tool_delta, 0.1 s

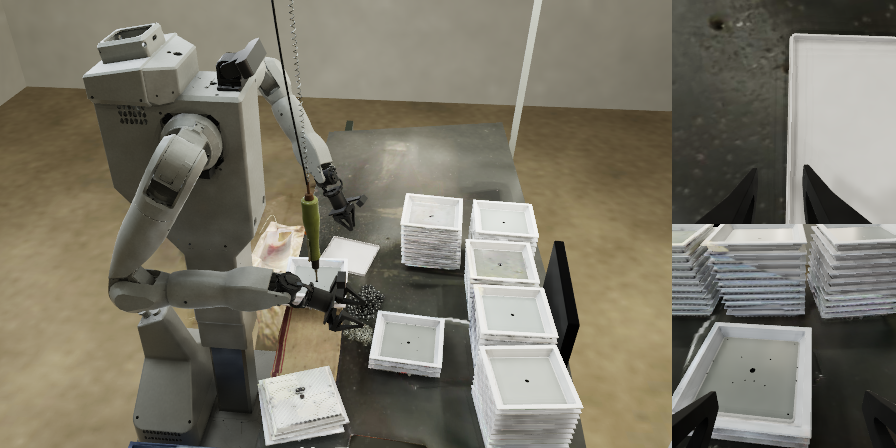R 65 1140 1238, 94 34 -8, -9 1 -100, 89. L 56 1284 1863, 43 89 -17, -35 0 -94, 28. Camera 1349, 0 56 83, 100 0 0

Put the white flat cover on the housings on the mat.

R502500500 L500502506499500500499
